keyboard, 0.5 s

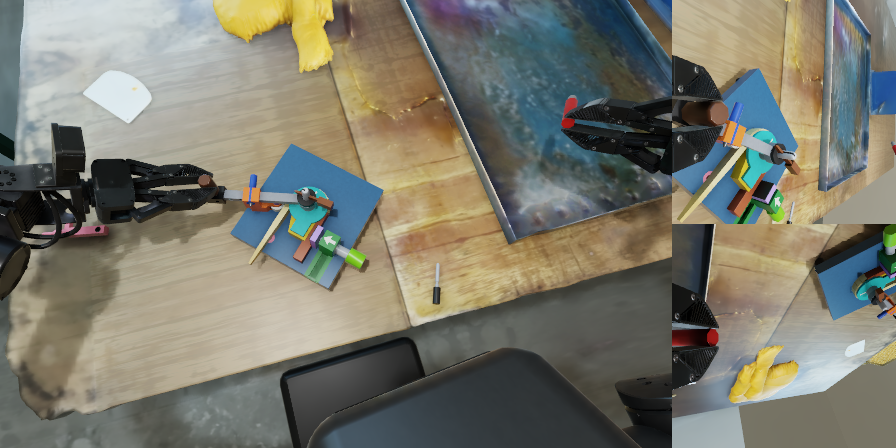R 349 460 311, -70 48 52, -15 -82 55, 16. L -220 568 258, 81 51 30, 35 0 -94, 22. Camera 709, 0 95 32, 100 0 0

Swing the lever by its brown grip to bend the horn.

R> x16 L> s14 e1 x22
